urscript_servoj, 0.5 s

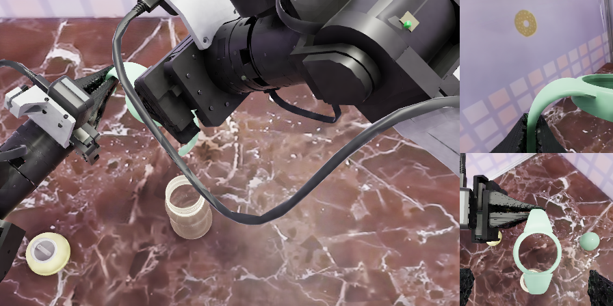R joints 49 105 128 -67 -9 2, 283 61 349, 33 63 -70, 80 -58 -14, 91. L joints -15 66 27 42 24 17, 337 147 267, 77 -64 5, -59 -74 -31, 7. Camera 2 -2 761, 43 2 -90, 0 -100 -2
servoj([0.8559, 1.8372, 2.2271, -1.1760, -0.1561, 0.0335]) # right
rq_move(7) # right
servoj([-0.2578, 1.1434, 0.4699, 0.7354, 0.4242, 0.2975]) # left
rq_move(235) # left

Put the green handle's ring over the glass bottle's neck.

servoj([0.8497, 1.8788, 2.2545, -1.2076, -0.1724, 0.0165]) # right
rq_move(5) # right
servoj([-0.2609, 1.1352, 0.4878, 0.7854, 0.4216, 0.2536]) # left
rq_move(255) # left
